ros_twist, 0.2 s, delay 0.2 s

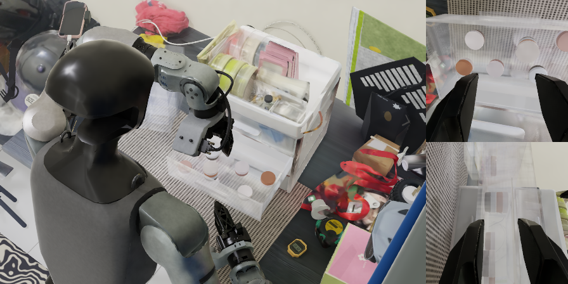R 187 -83 95, 52 85 -1, 1 1 100, 27. L 244 -30 201, 2 -17 -99, -13 98 -17, 47. Camera -275 -425 1093, 47 37 -80, 61 -79 0

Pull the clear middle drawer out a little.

right_twist: {linear: {x: 0.033, y: 0.041, z: 0.034}, angular: {x: 0.00, y: 0.00, z: 0.00}}
right_gripper: {position: 0.027}
left_twist: {linear: {x: 0.000, y: 0.000, z: 0.000}, angular: {x: 0.00, y: 0.00, z: 0.00}}
left_gripper: {position: 0.046}
